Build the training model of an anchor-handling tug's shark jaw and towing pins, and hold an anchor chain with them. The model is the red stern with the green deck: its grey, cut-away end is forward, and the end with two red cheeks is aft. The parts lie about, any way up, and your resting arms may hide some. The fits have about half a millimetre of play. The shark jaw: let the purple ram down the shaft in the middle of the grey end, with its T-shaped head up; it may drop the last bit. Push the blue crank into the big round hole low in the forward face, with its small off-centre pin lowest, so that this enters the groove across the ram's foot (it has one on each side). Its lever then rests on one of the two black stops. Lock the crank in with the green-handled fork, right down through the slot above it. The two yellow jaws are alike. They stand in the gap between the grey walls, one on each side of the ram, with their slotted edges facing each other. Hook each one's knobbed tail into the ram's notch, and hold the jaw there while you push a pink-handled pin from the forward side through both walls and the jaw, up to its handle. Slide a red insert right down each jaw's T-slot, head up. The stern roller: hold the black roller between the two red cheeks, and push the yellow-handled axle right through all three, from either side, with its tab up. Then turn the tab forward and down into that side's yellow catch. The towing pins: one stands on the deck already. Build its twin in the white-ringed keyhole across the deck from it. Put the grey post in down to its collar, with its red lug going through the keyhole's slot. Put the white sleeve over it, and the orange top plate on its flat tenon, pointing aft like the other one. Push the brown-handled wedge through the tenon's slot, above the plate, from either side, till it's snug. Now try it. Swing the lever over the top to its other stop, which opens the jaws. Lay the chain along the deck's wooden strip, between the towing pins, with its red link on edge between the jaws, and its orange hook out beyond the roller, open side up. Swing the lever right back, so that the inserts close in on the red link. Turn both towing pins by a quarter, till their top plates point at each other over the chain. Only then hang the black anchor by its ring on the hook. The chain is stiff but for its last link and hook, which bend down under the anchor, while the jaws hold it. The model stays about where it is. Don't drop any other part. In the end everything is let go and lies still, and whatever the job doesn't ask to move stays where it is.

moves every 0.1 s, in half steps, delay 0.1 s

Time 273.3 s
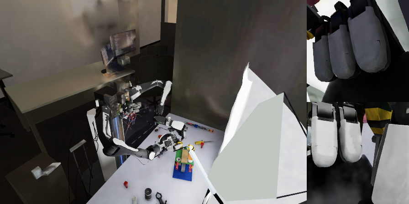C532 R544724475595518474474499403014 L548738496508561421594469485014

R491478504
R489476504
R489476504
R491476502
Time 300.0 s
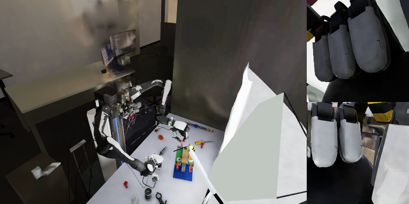C532 R493770459453583532444500417014 L552738495505560420593469483014

R500500500500500500489
R498502500500500500489
R498500500
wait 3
R500488498498500498490
R500476498499500496490
R506468501495498485490
R511462505491496476490
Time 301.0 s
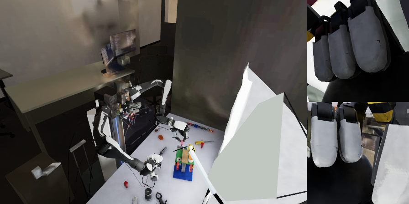C532 R492769458454583531444500417014 L552738495505560420593469483014

R515454507488494471490
R521446509486494468490
R530440511485494466490
R536436512485494464490
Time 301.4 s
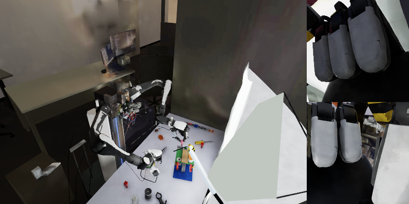C532 R495761459470592523447504415014 L552738495505560420593469483014

R544432516485494464490
R545430518485494466490
R553428520485494464490
R556426523488494463490
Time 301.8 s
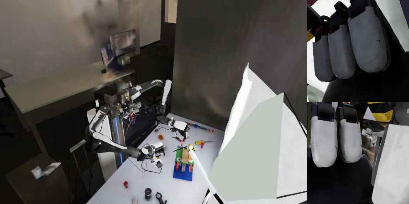C532 R503749462492599511452506412014 L552738495505560420593469483014

R560426525487492464490
R559428529487492464490
R563428528485492464490
R561428528485492464490
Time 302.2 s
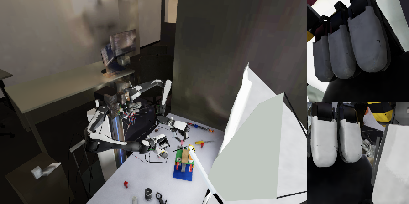C532 R516735465519598500459507409014 L552738495505560420593469483014

R563430530485492464490
R561434530487492464490
R560438527487492464490
R558442523487494466490
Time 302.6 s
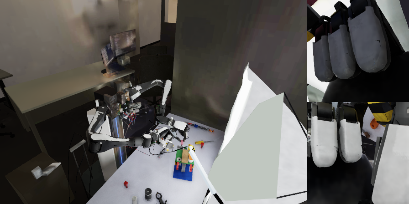C532 R527723468540591491464507407014 L552738495505560420593469483014

R555452520487494466490
R551460521487492466490
R541474517488494469490
R533482516490494473490
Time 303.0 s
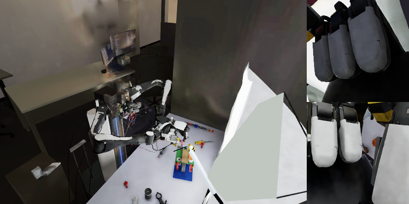C532 R537713472562577485471505404014 L552738495505560420593469483014

R520496513495496485490
R518500510492496482490
R519504508489496475490
R511510506495496485490
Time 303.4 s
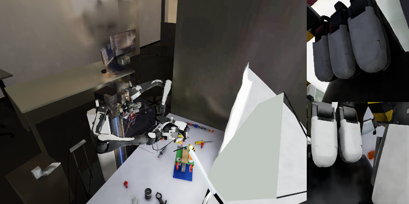C532 R543709474578560482476501403014 L552738495505560420593469483014

R505518505498498491490
R505514503495498487490
R501518504498498491490
R499520504
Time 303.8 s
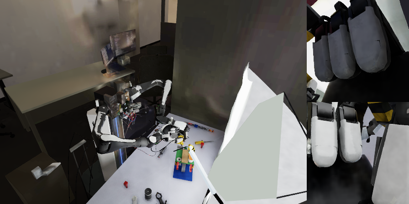C532 R544711475584551480478500403014 L552738495505560420593469483014

R500516502
R502512502
R502508502
R502502502
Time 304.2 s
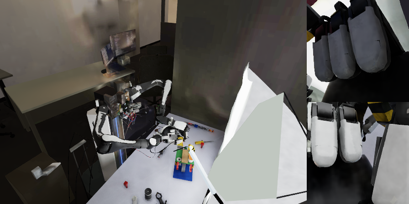C532 R544714475584550481478500402014 L552738495505560420593469483014

hold
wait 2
R504504501500502500490
R504510501498504498490
R502514500
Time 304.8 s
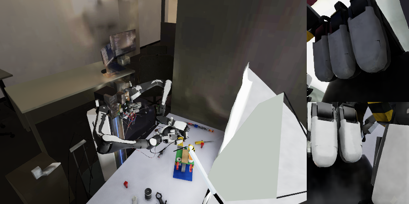C532 R544714475585550480477500403014 L552738495505560420593469483014

R500518500
R502512500
R502510502
R501508504
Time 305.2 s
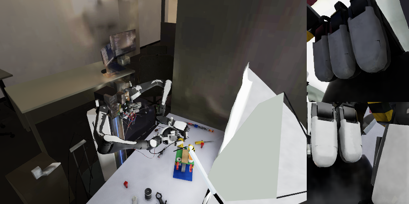C532 R545717475584549479476499403014 L552738495505560420593469483014

R499510504
R500506502
hold
hold
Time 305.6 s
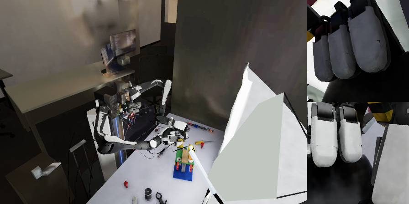C532 R545718475584550479476499403014 L552738495505560420593469483014

hold
R500502500
R500506498502502500490
R500508500
R500510500
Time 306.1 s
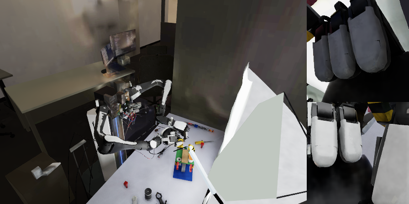C532 R545719475584550479476500403014 L552738495505560420593469483014

R500508502
R500508500
R500508500
R500508500
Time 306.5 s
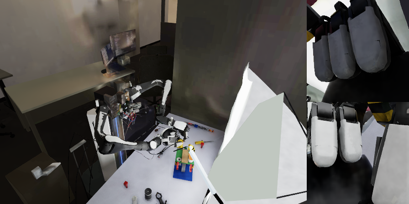C532 R545720475584550479475500403014 L552738495505560420593469483014

R500508500
R500510502
R500506502
hold
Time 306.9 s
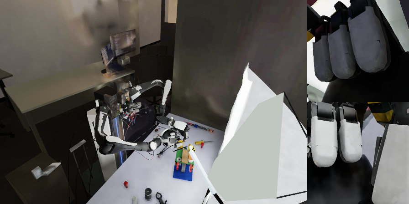C532 R545722475584550479475500403014 L552738495505560420593469483014

hold
hold
R500508502
R500516502
R498522502
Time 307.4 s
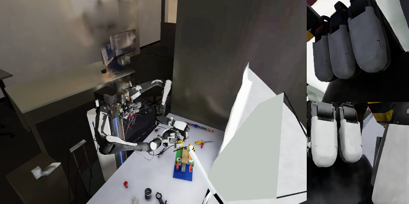C532 R545723475584550479475500403014 L552738495505560420593469483014

R498524502
R500522502
R500520500500500500490
R502514500
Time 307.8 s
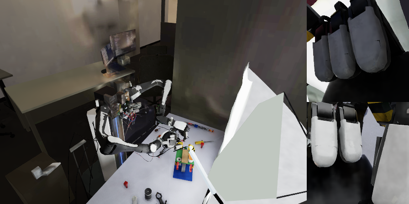C532 R545726475584550479475500403014 L552738495505560420593469483014

R502510500
R506504501
R508498500
R510498500
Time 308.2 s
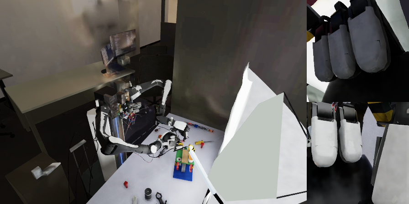C532 R545728475584550479475500403014 L552738495505560420593469483014

R511498498
R511496498
R511496498
R510496500
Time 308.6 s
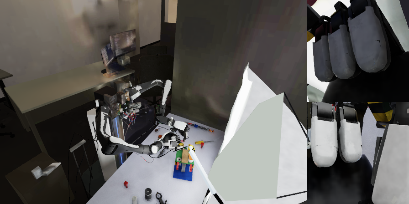C532 R546729474584550479476501403014 L552738495505560420593469483014

R506496501
R502498500
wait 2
L499502496
L496504491502498502490
L496504489
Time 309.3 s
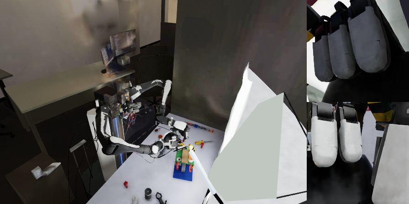C532 R547728474584550478475500403014 L552738495505560420593469483014

L497502487
L499502487
L499500487
L498500491
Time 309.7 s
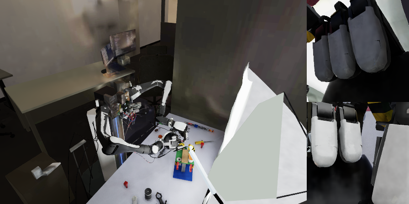C532 R547728474584550478475500403014 L551739494506560421594469484014

L499500496
hold
hold
R500496500
R498494500
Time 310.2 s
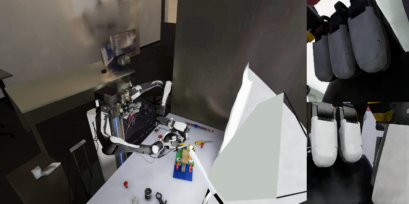C532 R547728474584550478475500403014 L551739493506560421594469484014

R500500498
R504506499
R500504500
R496504499
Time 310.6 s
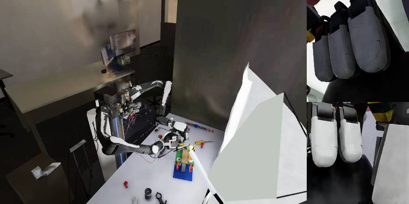C532 R547728474584550479475501403014 L551739493506561421594469484014

R496500501
R496498499
R500498500
R502500500
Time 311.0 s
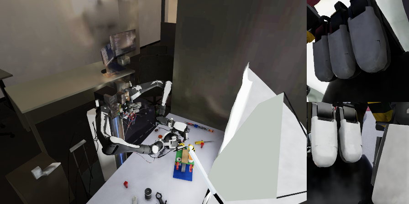C532 R547728474584550478475500403014 L551739493506561421594470484014

hold
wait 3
L498502498
L499502496
L497500493
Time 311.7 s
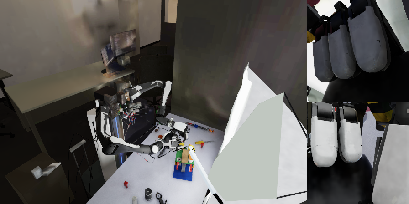C532 R547728474584550478475500403014 L551739493506560421594469484014

L498500491
L499500494
hold
hold
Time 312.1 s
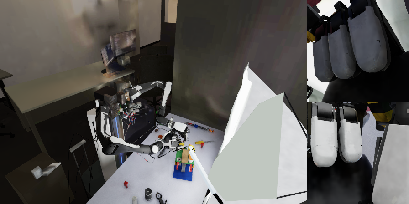C532 R547728474584550478475500403014 L551739491506560421594469484014

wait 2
R500500500500500498522
R500500502500500498522
R500500502500498500516
R500504498500500502511
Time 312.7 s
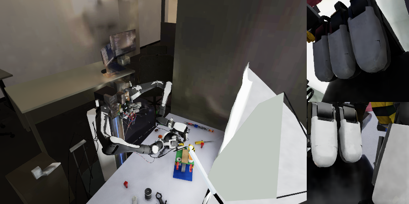C532 R547728475585549479476501403022 L551739491506560421594470484014

R501502496498500500508
R500502498498502500506
R500502498500500500505
R500502500502500502505
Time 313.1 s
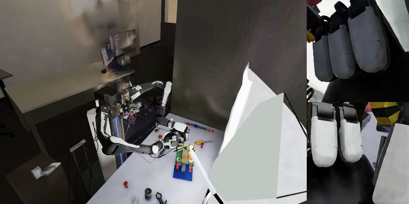C532 R548728474585549479476500403026 L551739491506560421594470484014

R500500502500500500505
R494494501
R487490501
R481480504
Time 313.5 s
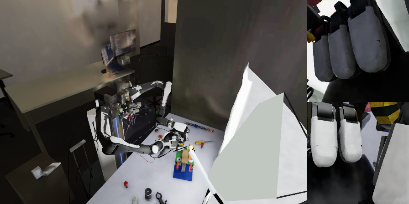C532 R547728475584549479476500403027 L551739491506560421594470484014

R477472501
R475468503
R477470503
R481476502
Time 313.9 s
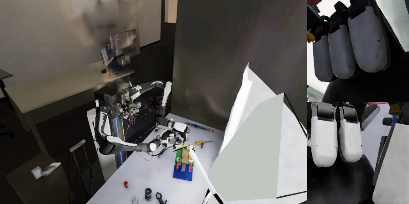C532 R543723476585549479476500403027 L551739491506560421594470484014

R490486500
R495494497
R498498498 L497500495
L496500489
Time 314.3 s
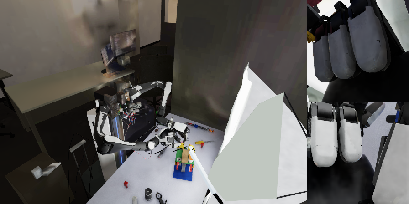C532 R541721476585549479476500403027 L551739491506560421594470484014

L497500485
L496500483
L496500483
L497500485
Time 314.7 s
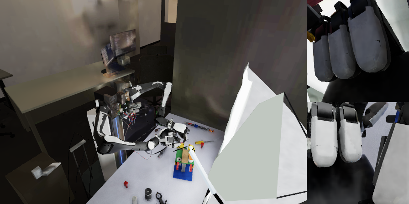C532 R541721476585549479476500403027 L551739490507561421594469484014

L496500483
L496500479
L496500481
L496498489
